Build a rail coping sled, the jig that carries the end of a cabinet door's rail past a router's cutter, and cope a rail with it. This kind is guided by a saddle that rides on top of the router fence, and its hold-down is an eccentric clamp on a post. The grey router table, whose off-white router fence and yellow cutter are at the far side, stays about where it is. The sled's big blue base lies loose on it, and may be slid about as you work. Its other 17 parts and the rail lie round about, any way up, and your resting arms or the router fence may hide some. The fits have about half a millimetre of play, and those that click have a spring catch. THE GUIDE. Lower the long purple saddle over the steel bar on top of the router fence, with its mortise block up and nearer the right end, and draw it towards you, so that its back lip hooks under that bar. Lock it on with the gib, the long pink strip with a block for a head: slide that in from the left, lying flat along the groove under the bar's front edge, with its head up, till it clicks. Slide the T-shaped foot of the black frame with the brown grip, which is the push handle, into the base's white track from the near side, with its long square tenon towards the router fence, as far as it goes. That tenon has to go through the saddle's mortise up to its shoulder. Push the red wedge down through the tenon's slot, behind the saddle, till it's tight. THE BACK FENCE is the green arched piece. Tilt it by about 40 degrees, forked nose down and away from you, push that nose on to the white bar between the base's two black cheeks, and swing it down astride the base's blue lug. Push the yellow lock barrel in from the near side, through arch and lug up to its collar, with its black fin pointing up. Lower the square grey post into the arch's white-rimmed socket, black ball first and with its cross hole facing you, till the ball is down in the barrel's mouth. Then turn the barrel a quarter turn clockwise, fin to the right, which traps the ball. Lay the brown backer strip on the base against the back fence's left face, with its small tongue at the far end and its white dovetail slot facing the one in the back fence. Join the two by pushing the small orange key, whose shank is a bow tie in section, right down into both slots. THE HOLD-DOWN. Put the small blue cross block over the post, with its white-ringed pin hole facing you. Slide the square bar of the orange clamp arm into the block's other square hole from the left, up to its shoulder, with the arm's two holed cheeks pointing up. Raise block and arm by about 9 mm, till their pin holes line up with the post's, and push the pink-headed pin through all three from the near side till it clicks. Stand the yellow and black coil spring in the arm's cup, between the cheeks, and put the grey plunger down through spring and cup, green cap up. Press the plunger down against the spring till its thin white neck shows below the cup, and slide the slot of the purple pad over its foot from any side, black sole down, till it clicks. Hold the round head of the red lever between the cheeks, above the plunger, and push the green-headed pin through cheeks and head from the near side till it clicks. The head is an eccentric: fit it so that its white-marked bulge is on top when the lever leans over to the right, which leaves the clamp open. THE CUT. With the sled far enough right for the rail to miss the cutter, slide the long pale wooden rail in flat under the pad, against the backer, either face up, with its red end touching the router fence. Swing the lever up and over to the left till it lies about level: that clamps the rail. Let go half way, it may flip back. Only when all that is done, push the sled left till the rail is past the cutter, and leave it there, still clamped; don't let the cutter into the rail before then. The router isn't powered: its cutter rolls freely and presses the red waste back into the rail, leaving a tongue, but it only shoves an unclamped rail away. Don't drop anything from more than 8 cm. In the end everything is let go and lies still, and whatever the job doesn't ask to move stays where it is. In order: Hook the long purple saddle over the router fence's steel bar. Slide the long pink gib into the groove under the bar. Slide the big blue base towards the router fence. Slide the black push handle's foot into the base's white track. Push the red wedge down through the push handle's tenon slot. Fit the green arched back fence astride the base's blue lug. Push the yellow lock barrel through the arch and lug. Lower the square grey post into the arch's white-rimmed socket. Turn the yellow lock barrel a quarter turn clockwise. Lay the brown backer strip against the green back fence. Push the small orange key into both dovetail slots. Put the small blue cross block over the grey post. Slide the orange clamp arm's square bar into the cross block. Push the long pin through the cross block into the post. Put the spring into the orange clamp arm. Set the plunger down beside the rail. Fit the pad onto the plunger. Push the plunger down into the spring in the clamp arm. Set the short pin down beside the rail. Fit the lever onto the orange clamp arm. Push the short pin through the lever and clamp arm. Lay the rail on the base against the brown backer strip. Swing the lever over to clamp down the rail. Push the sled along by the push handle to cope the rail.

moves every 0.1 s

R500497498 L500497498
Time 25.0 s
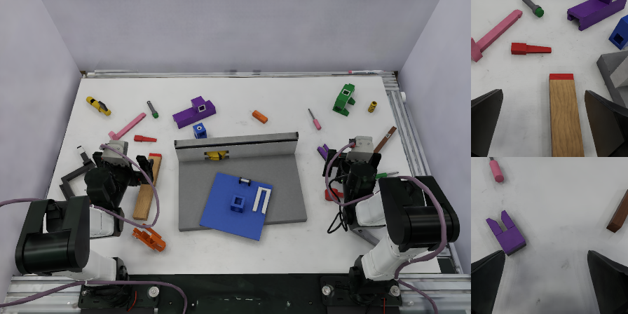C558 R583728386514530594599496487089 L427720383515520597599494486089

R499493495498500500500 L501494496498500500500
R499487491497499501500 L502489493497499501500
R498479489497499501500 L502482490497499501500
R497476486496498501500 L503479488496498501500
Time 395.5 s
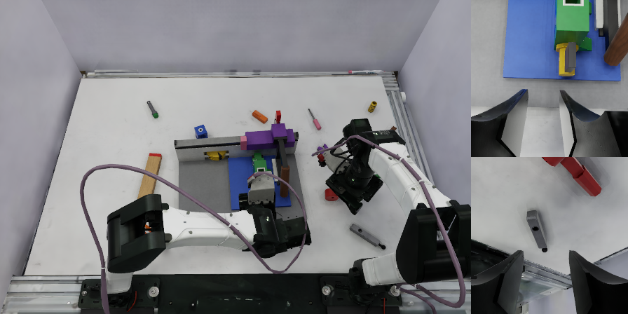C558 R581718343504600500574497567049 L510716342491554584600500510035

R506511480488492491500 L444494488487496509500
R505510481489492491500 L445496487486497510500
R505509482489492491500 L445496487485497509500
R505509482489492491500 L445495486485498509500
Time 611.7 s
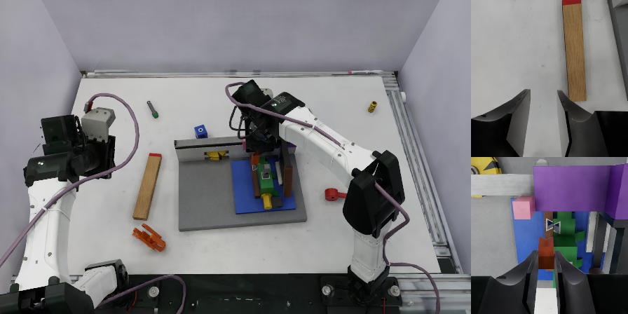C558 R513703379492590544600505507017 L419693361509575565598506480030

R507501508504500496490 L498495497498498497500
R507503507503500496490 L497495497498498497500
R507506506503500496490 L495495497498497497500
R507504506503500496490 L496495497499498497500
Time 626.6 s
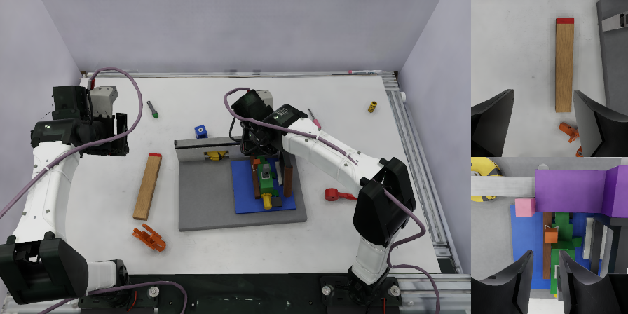C558 R514702378493584554599503510028 L423690374509581558599496490065

R507487489497502498500 L518504526491483498500
R506488489497502498500 L522505529491482498500
R505491492497501498500 L517505521493485499500
R505491492 L518508519493485500500
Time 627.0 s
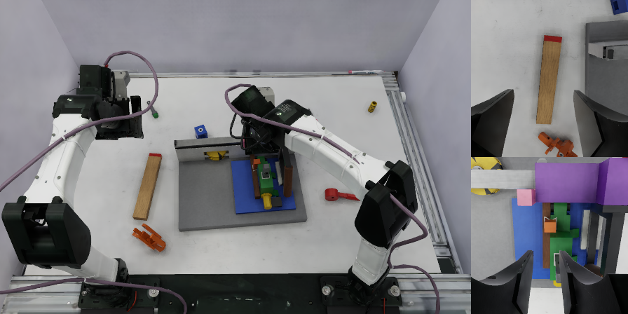C558 R514697376493585553600502509028 L430692384505584553600493501065

R505491493 L519509518493485501500
R505491492 L525509525494484501500
R504493494 L520509519495487501500
R510496494 L521512515495487502500
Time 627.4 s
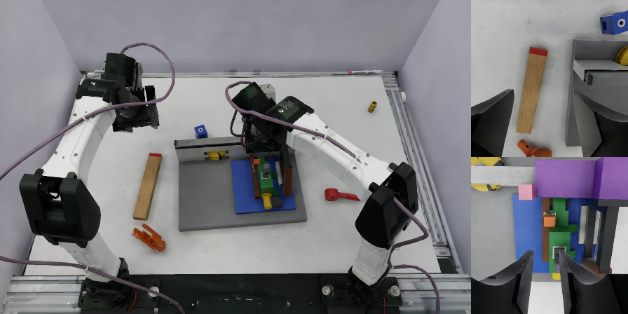C558 R515694375493585552600502510028 L438695392501587550599493511065

R517500494 L521512514495486503500
R522502495 L527512520496485503500
R519506494497500498500 L521511513497488503500
R530512494495499497500 L522515510496488503500
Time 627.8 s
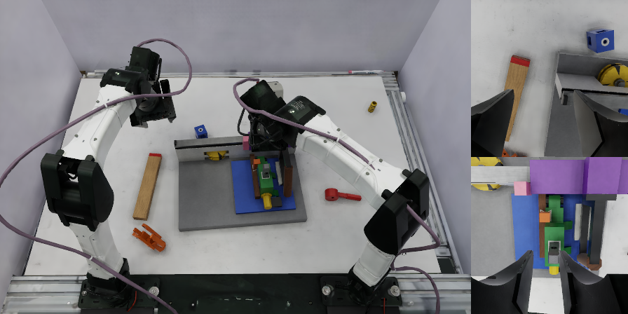C558 R518689373492583555600504508028 L447698399497588547598493519065

R538516493494498497500 L521515509497488504500
R542517491493497497500 L523513513499487504500
R544512491495496499500 L524517512499488505500
R542509492496495500500 L525518507498489505500
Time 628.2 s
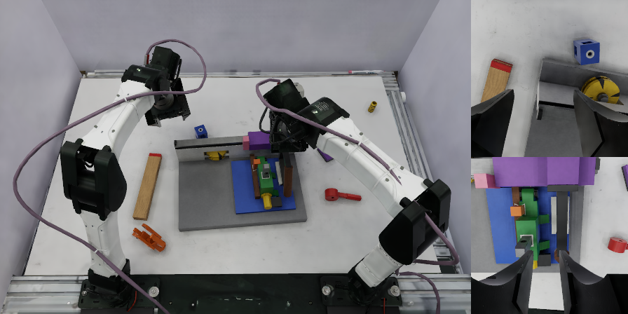C558 R531690372494585553600503507028 L455703404492589546596494527065

R544512490496494500500 L523516507499489505500
R531513494496494500500 L513510504500490505500
R529513494497493500500 L512511502500491505500
R530514494498492500500 L512511502500491505500
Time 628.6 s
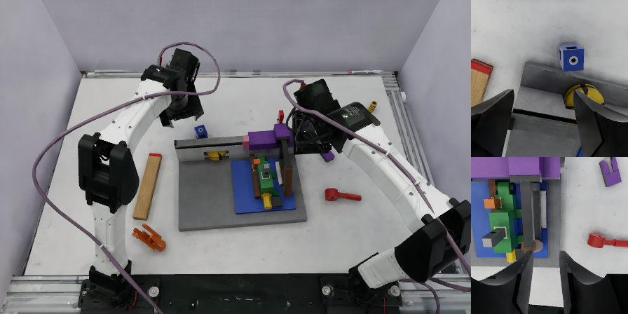C558 R543688370492584553600504508028 L462707406489588545594495533065

R538516492497493500500 L517512504500491505500
R544513492499494500500 L518515504500491506500
R542510494500492501500 L519517501500492506500
R535513494500491501500 L515514498500492506500
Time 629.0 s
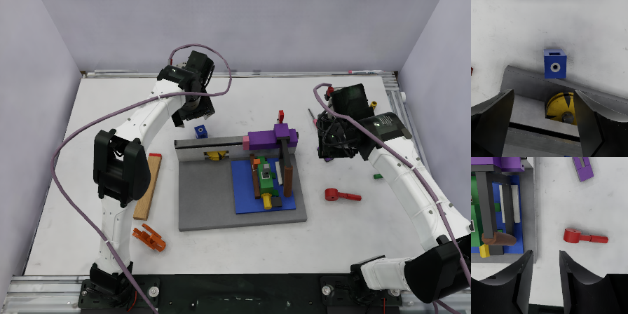C558 R558688367492583555600504508028 L469711409485588545593496538065

R534514495500491500500 L512512498500492506500
R534514495501490500500 L511511499501492506500
R525514496500491500500 L507509499501493506500
R527513497501491500500 L502512497500495506500
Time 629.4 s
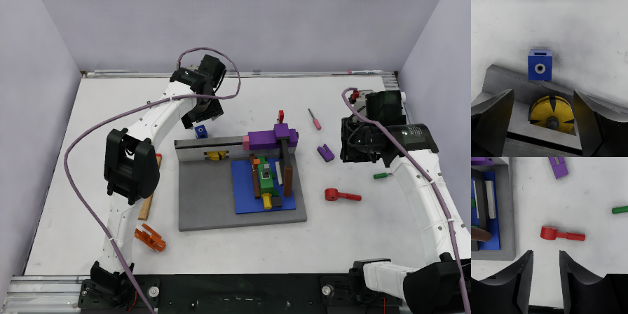C558 R571687365492581558600503509028 L474714411483587546591496542065

R526512497502491500500 L497513498500496505500
R518514498501491501500 L494510498500496505500
R520514498501492501500 L495510498500497505500
R516513500501491501500 L495513498500497505500
